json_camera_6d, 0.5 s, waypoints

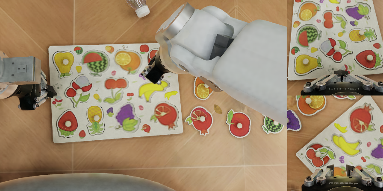R 10 -56 833, -28 9 96, -56 79 -24, 25. L -194 -3 817, 25 14 96, 2 99 -15, 0. Camera 846, 18 -15 -97
{"right": {"position": [0.010, -0.056, 0.833], "rotation": [0.779, 0.605, 0.166, -0.564, 0.791, -0.240], "gripper": 0.025}, "left": {"position": [-0.194, -0.003, 0.817], "rotation": [0.968, -0.054, -0.246, 0.016, 0.988, -0.152], "gripper": 0.000}}

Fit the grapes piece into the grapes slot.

{"right": {"position": [0.145, -0.094, 0.872], "rotation": [0.366, 0.930, 0.013, -0.905, 0.359, -0.228], "gripper": 0.026}, "left": {"position": [-0.194, -0.003, 0.817], "rotation": [0.968, -0.054, -0.246, 0.016, 0.988, -0.152], "gripper": 0.000}}
